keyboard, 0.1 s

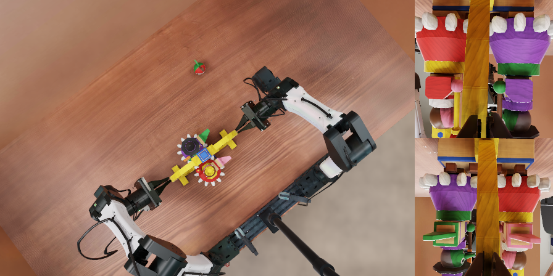R 100 1136 130, -69 47 -55, 62 -1 -79, 5. L -130 1130 -33, 74 44 51, -57 1 82, 5. Camera 1273, 0 100 9, 100 0 0

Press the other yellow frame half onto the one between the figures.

R> d4 f10 w10 i2 e1 l3 L> a11 f4 s1 j2 x1
